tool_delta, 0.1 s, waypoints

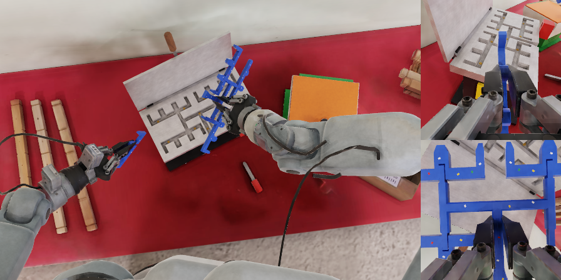R 17 1115 324, -51 69 52, -46 30 -84, 10. L -199 1208 237, 72 38 58, 68 -18 -71, 8. Camera 1431, 0 98 20, 100 0 0

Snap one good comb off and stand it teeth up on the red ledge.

R495504501498499554490 L460442508491480516492
